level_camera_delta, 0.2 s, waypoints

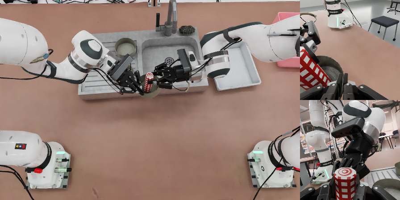R -9 801 414, -98 1 -17, -17 20 97, 39. L -45 845 365, 71 52 -48, -56 0 -83, 7. Camera 1037, -1 93 36, 100 1 0

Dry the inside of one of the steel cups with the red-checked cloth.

R528494487501500497461 L502498501500500500493
